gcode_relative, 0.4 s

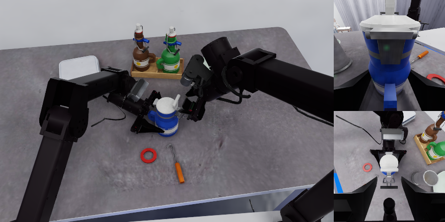R 326 -81 163, 30 51 -81, 88 -47 3, 59. L 356 -25 36, -45 -84 -29, -88 47 0, 74. Camera -117 14 717, 60 -6 -80, -10 -100 0

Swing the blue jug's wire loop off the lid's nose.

T1 G91 G1 X1.7 Y3.0 Z7.5 A3.0 B-1.5 C-0.1 S60.2
T2 G91 G1 X0.0 Y0.0 Z0.0 A0.0 B0.0 C0.0 S32.7
